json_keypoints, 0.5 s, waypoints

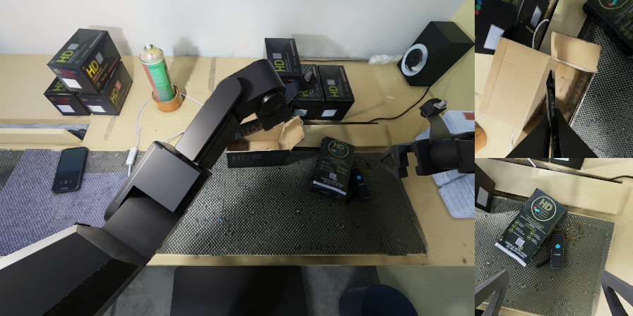R 445 -366 205, 44 9 -89, 20 -98 -1, 99. L 562 -76 210, 33 -26 -91, -90 -39 -21, 6. Base. Camera 218 26 624, 48 -3 -88, -3 -100 2
{"right": {"points": [392.7, -376.9, 312.8, 433.4, -307.4, 205.9, 456.7, -423.6, 205.0]}, "left": {"points": [522.9, -44.8, 319.5, 550.9, -80.9, 207.8, 573.8, -71.0, 213.2]}, "base": [0.0, 0.0, 0.000]}

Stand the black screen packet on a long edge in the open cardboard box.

{"right": {"points": [395.3, -380.1, 315.4, 438.2, -310.8, 208.9, 460.4, -428.7, 208.6]}, "left": {"points": [555.7, -45.9, 318.2, 567.7, -81.8, 203.9, 586.1, -74.2, 205.2]}}
